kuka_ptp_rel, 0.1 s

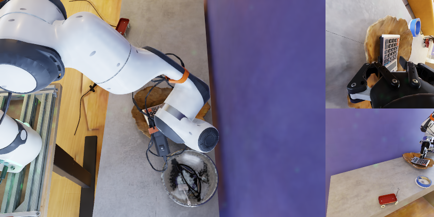R joints 9 40 -14 -107 46 114 -53, 525 86 54, -30 56 -77, -18 76 63, 60. Camera 492 -321 937, 3 45 -89, 100 -7 0

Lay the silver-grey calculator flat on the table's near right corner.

PTP_REL {A1 -0.72, A2 0.16, A3 0.18, A4 0.16, A5 0.99, A6 -1.00, A7 -0.77}
GRIP(60.5)
